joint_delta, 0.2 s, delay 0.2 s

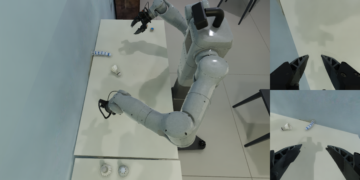R joints -111 -66 137 -114 -2 38 69, 361 -408 132, 75 30 -59, 38 -93 2, 79. L joints 2 -28 22 -98 -2 13 -36, 502 241 60, 45 -20 -87, -82 31 -49, 40. Camera 300 618 982, 3 -49 -87, -100 -5 0

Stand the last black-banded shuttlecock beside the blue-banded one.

L622458350410294546633501
